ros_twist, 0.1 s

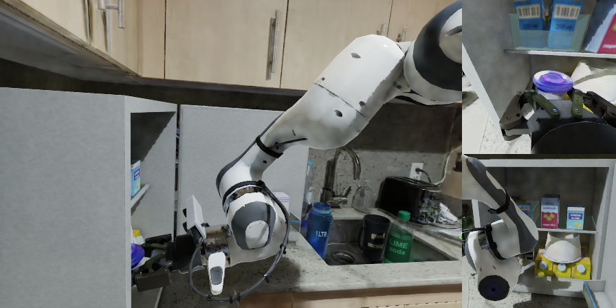R 617 277 170, 62 77 -17, 78 -62 2, 76. Camera 164 495 489, 63 -76 -17, -76 -65 6

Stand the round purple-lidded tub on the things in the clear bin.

twist: {linear: {x: -0.095, y: -0.119, z: 0.156}, angular: {x: 0.04, y: -0.07, z: 0.05}}
gripper: {position: 0.037}
